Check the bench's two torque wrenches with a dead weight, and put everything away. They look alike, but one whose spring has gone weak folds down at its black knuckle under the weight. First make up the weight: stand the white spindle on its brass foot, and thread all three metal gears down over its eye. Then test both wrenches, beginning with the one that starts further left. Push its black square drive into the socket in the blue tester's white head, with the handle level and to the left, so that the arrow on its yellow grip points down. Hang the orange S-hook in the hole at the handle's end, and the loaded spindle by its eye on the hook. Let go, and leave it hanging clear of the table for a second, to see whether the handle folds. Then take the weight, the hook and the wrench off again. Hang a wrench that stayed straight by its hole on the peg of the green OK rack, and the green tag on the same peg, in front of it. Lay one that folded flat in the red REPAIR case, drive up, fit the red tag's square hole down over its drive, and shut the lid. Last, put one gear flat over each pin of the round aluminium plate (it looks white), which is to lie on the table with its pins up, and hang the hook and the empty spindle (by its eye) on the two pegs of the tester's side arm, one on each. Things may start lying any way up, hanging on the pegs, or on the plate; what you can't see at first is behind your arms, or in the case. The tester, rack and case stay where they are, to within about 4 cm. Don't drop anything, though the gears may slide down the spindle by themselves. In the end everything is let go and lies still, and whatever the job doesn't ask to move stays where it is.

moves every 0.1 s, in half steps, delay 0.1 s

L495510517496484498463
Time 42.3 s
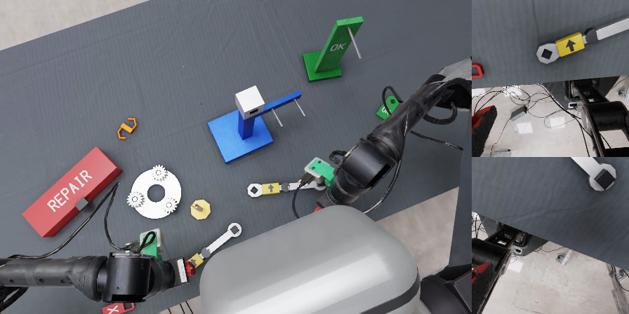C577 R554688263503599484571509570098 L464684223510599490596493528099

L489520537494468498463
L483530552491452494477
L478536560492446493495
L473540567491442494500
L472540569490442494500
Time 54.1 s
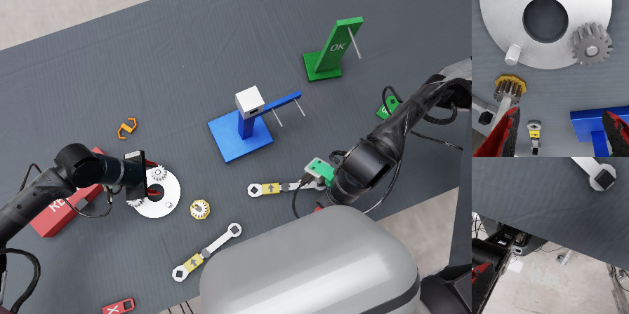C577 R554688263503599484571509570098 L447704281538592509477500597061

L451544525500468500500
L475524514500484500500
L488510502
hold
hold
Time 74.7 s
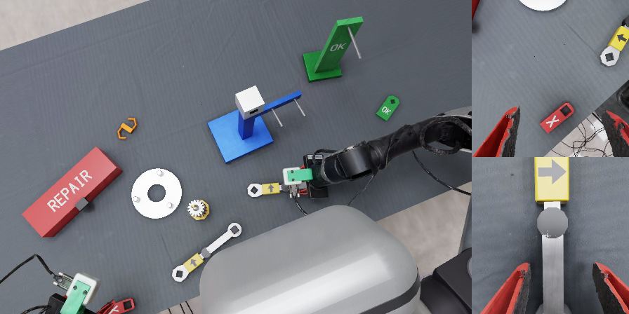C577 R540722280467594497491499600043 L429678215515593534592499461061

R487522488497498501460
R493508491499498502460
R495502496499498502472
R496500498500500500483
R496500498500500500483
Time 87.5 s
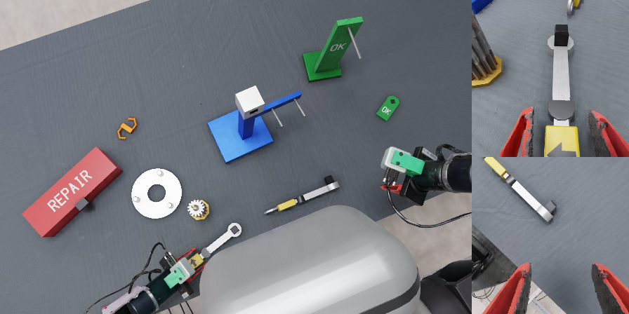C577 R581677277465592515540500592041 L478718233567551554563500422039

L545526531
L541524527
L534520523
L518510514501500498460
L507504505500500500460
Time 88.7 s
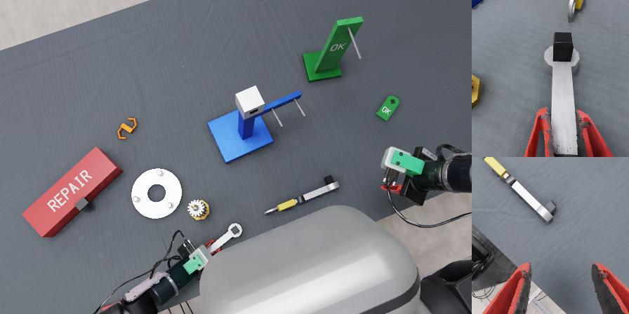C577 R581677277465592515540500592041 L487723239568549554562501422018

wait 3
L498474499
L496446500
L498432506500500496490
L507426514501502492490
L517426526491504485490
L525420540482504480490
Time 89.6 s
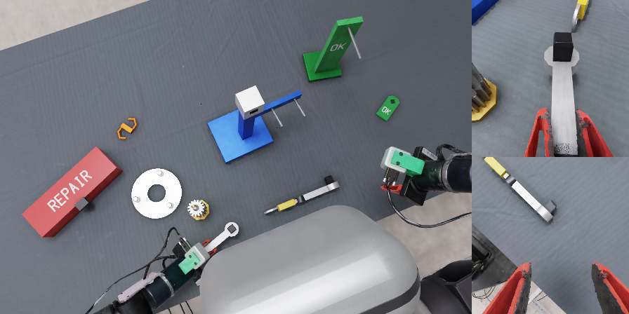C577 R581677277465592515540500592041 L485713240568553551564493423018

L523416555477504478490
L528416559474506474490
L526414563471506475490
L524418564469506476490
L522418567469506476490
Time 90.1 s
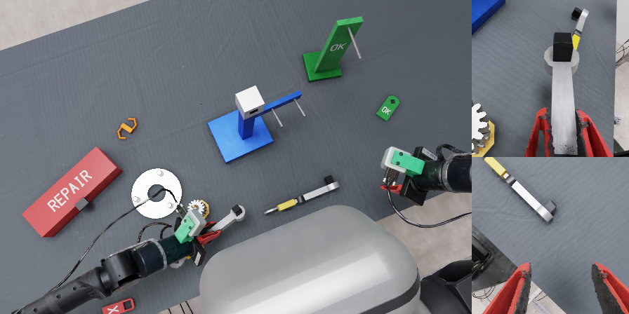C577 R581677277465592515540500592041 L489699251577553535558462429018

L522420567466506477490
L523422572462504478490
L525426577458502476490
L527430582457502474490
L528430585454502470490
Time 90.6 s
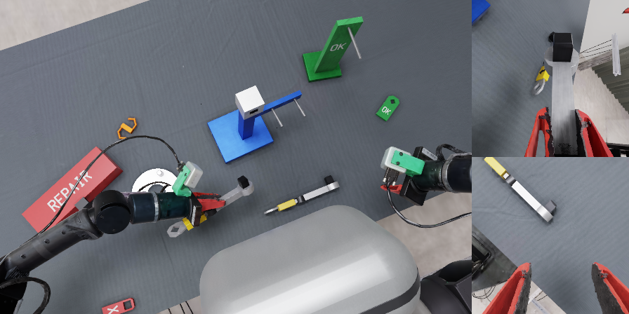C577 R581677277465592515540500592041 L492682266588546512545427449018

L528430585452504465490
L528432585452504463490
L527436582456504460490
L527438576461506458490
L526450563469504464490
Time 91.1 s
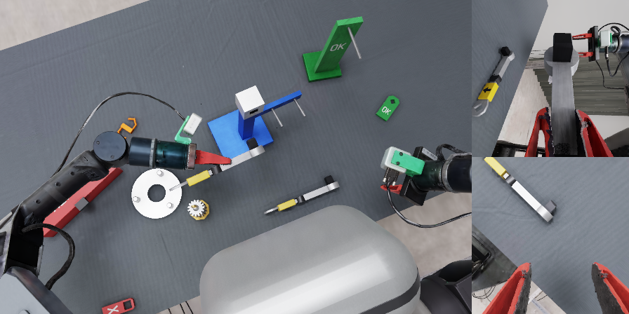C577 R581677277465592515540500592041 L496665287599512494511401489018

L523462550475504470490
L515478526487502484490
L512490513
L507492503
L503492503
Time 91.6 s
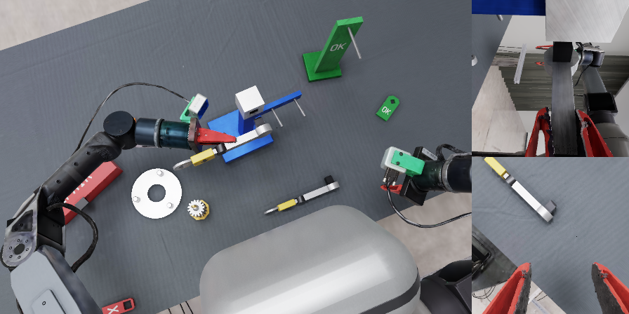C577 R581677277465592515540500592041 L499661293600498492498400500018

L503492503
L503494503
L501496503
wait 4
L498494499502500501490
L494490498503498503490
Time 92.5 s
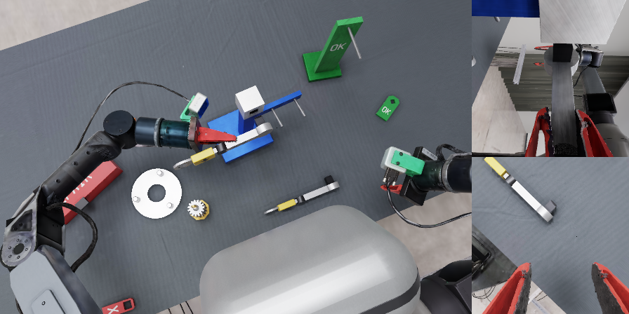C577 R581677277465592515540500592041 L499660293600498492498400500018

L494490500
L491496505
L494502504
L496502505
L498502504
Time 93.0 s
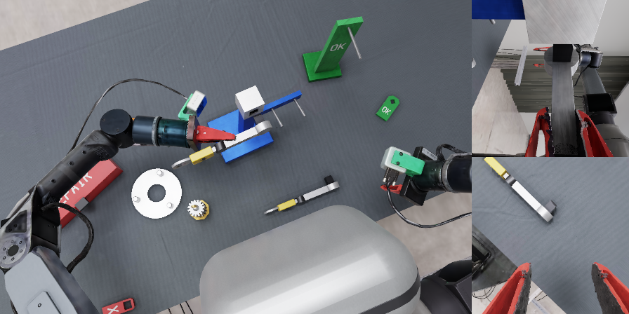C577 R581677277465592515540500592041 L499659293600499493499400498018

L498502504
L499502502
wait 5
L499502502
L498502504
L497502503
L499502502
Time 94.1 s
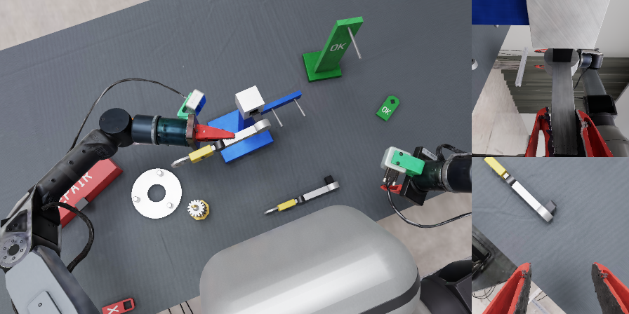C577 R581677277465592515540500592041 L498659294600500493499400498018

L498500504
L498500504
L498500504
L497500503
L497500503
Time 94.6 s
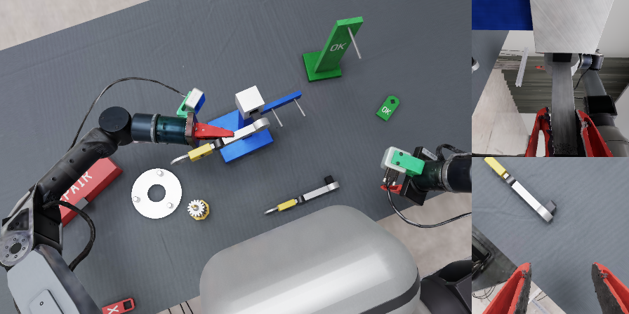C577 R581677277465592515540500592041 L498659295600500493500400498018

L498500504
L498498504
L498498504
L498498504
L498498506
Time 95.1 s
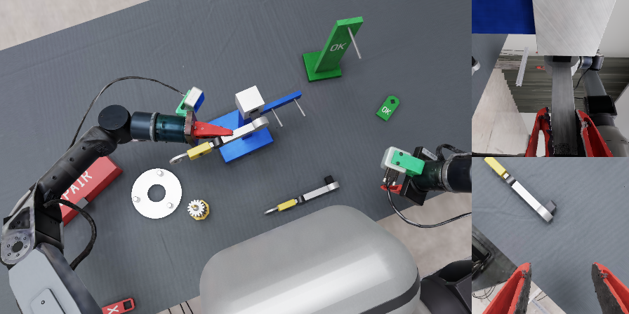C577 R581677277465592515540500592041 L497660296600500493500400499018

L497498507
L497498507
L497500507
L495500507
L495500507
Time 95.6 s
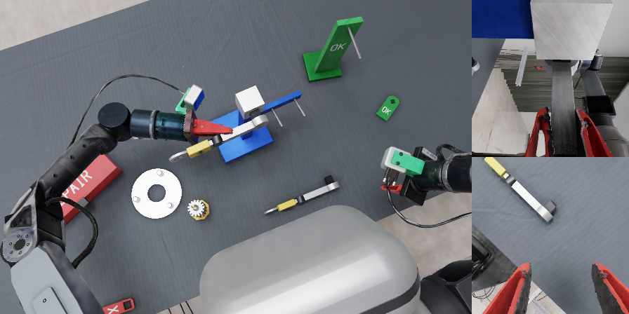C577 R581677277465592515540500592041 L497659297600500492499400499018

L495500507
L497500507
L498500506
L498500506
L498502506
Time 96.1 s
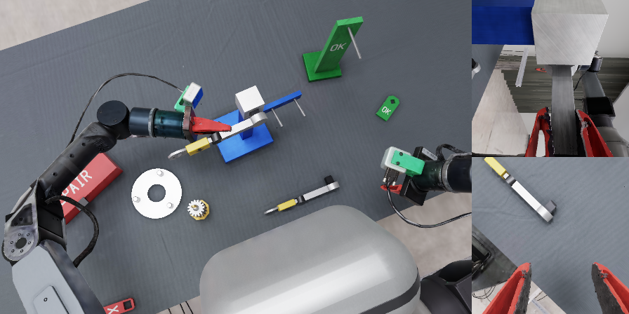C577 R581677277465592515540500592041 L496659298600500493500400499018

L498500506
L498500506
L495502507
L495502507502500501490
L498500506
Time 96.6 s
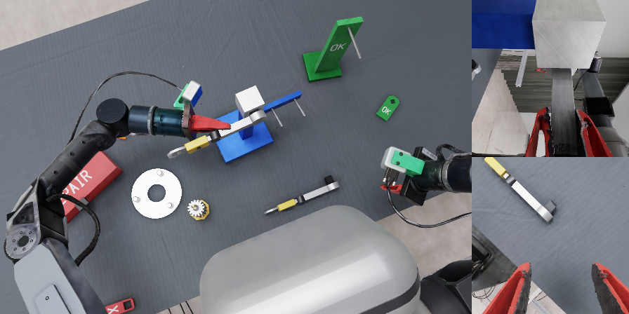C577 R581677277465592515540500592041 L496659299600500493499400499018

L498500506
L498502506
L498502506
L498502506
L498502506
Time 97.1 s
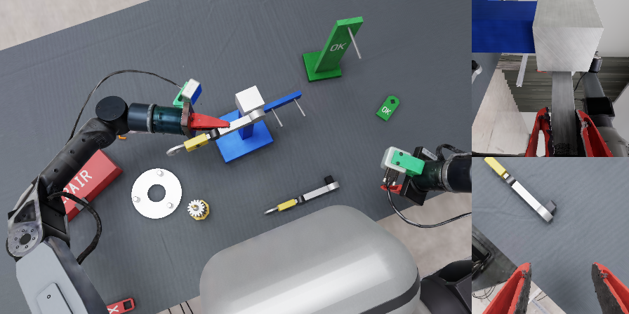C577 R581677277465592515540500592041 L496659300600500492500400498018

L498500506
hold
hold
hold
hold
L499500502503500499525
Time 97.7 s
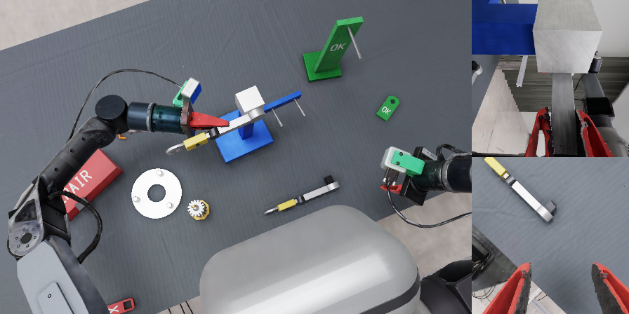C577 R581677277465592515540500592042 L495659301600500492500400498018

L500500500502500501525
L500502500500500500519
L499504497
L499504497
L501504498
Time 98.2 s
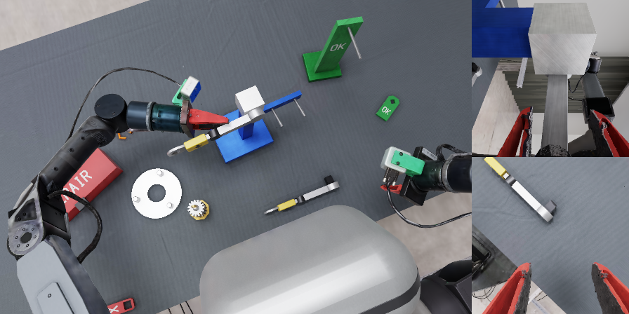C577 R581677277465592515540500592042 L495659301600500492499400497041

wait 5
L471500501
L444502505
L433502511499496502500
L435502512497494503500
L442508511487494512517
L445518512476492521517
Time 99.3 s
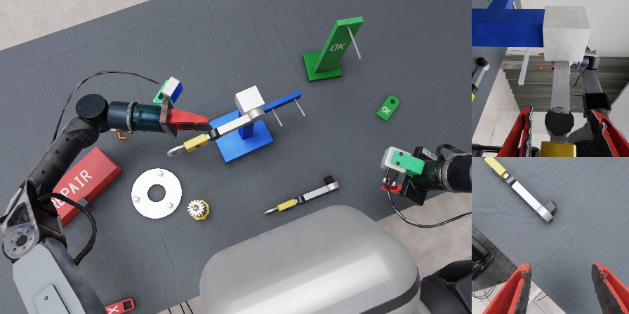C577 R581677277465592515540500592042 L484660302600501493501400501045

L446526515467488528509
L446532517460486534500
L446534517460482535500
L448532517458478535500
L446534517459476533500
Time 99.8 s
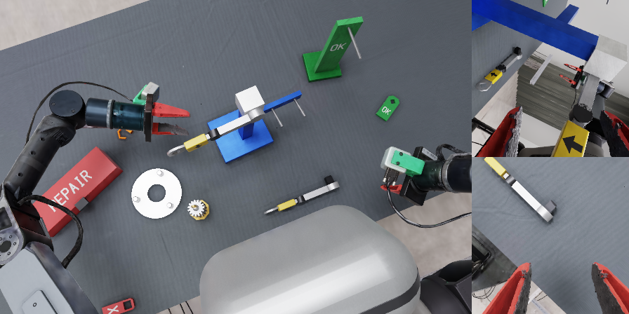C577 R581677277465592515540500592042 L472669305597526499524410537058

L448534516459476531500
L452534517460472529500
L450534516460470529500
L449532514461468527500
L451532515461466527500
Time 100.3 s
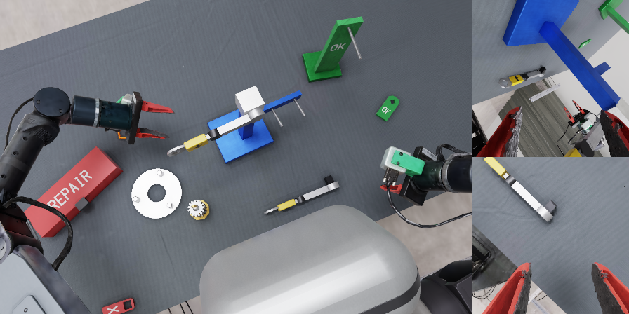C577 R581677277465592515540500592042 L459680308584554505530445578058

L448532516463464526500
L450532516466462525500
L450532516467458523500
L450534516468458521500
L451534515469456522500
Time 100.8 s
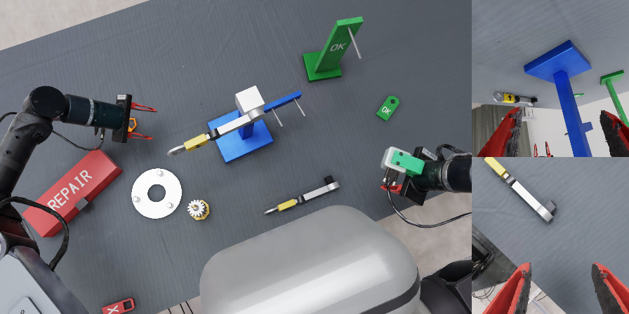C577 R581677277465592515540500592042 L447689311567573510506481598058

L455536514471456523500
L458534513475456520500
L458536513475454520500
L457536515478452521500
L457538515481450520500
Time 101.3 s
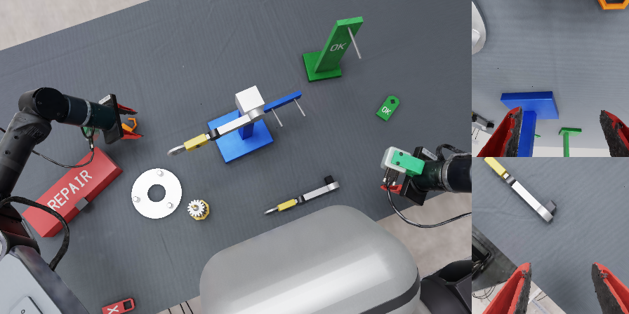C577 R581677277465592515540500592042 L434699314545588514463504593058

L456538512483450521500
L456538512483452521500
L461536512487452521500
L461536512489452521500
L467530508492464519500
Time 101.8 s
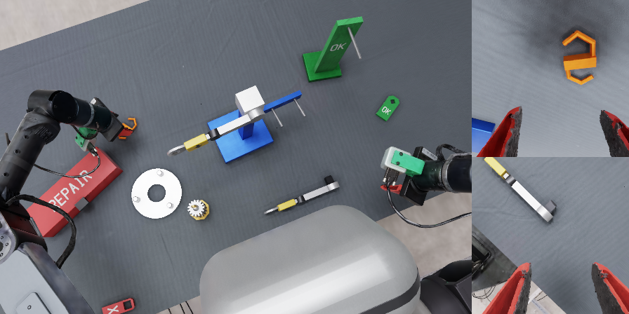C577 R581677277465592515540500592042 L423707317523596517427505568058

L475524507496470516500
L490512504499484508500
hold
hold
hold
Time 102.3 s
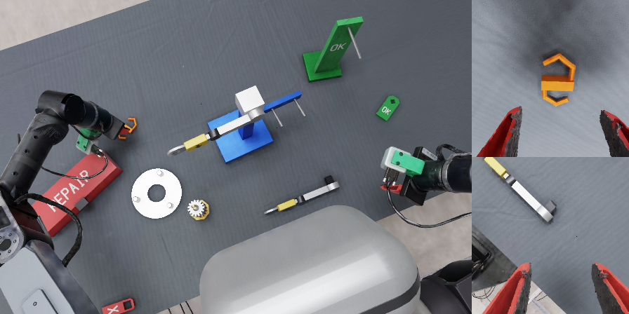C577 R581677277465592515540500592042 L418711318511598518416500554058

L505514504
L508532507500504500500
L513550510
L513556510
L515548510
L511540509
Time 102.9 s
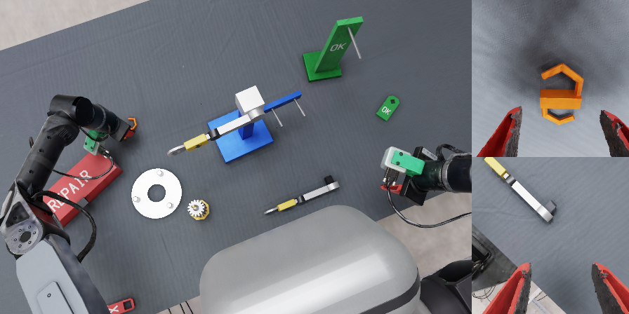C577 R581677277465592515540500592042 L420721319512598517417500556058

L508522507500500500460
L504508502500500500460
L501500503500500500460
L499500502501500498465
L499498502501500498465
